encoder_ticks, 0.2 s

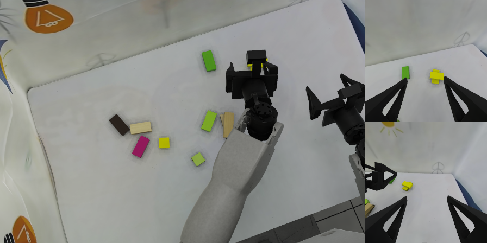R joints 31 -4 -2 125 -4 -25 -1, 442 -248 145, 93 -1 -37, 0 -100 1, 89. L joints 12 12 -46 -101 40 39 -41, 563 -90 124, 78 -23 -59, -29 -96 0, 80. Camera 295 185 1251, 17 -6 -98, -35 -94 0
2406,1999,2024,3467,2001,1760,2042,89,2181,2190,1523,903,2503,2492,1581,80

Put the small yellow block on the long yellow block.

2408,2000,2026,3469,2002,1761,2041,89,2105,2226,1546,813,2500,2463,1507,80
